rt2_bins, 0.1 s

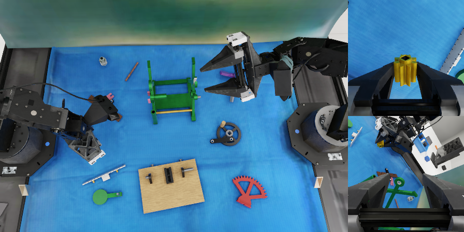R 70 -89 277, -20 96 -19, 55 27 79, 47. L -19 246 65, 0 -1 -100, -78 -63 1, 27. Camera -207 3 771, 36 -1 -93, -3 -100 0

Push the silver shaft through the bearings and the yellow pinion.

0 134 127 118 120 122 133 76 128 128 128 128 128 128 197
